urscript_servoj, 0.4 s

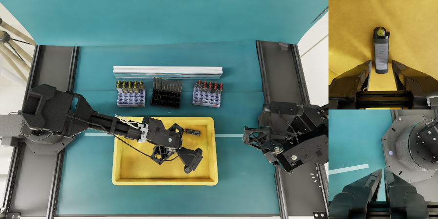R joints 32 -16 38 -14 100 129, -37 -318 172, 49 -29 -82, -17 -96 24, 2. L joints -9 33 -5 3 68 25, -64 12 17, 6 10 -99, -82 58 1, 31. Camera -158 24 806, 29 -1 -96, 0 -100 1
servoj([0.5627, -0.2858, 0.6547, -0.2495, 1.7470, 2.2556]) # right
rq_move(249) # right
servoj([-0.1631, 0.5793, -0.0893, 0.0469, 1.1898, 0.4317]) # left
rq_move(141) # left

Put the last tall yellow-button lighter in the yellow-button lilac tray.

rq_move(251) # right
servoj([-0.2064, 0.6988, -0.3899, 0.0906, 1.4609, 0.3866]) # left
rq_move(138) # left
